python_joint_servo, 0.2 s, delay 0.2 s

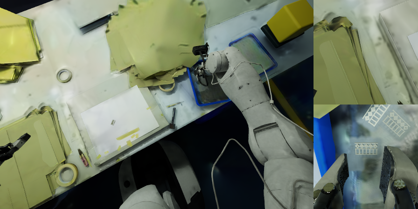R joints -53 -41 60 -61 -34 7 63, 465 -497 48, 25 -5 -97, -19 -98 0, 35. L joints 89 -76 -112 -118 58 -25 -65, 450 343 250, 77 -22 -60, -27 -96 0, 120. Camera 275 -160 713, 17 -7 -98, -38 -93 0
right.servo_j([-0.918, -0.716, 1.046, -1.063, -0.590, 0.131, 1.104])
right.gripper.move(0.035)
left.servo_j([1.548, -1.321, -1.950, -2.055, 1.006, -0.444, -1.139])
left.gripper.move(0.120)

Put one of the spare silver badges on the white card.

right.servo_j([-0.909, -0.758, 1.030, -0.981, -0.606, 0.099, 1.052])
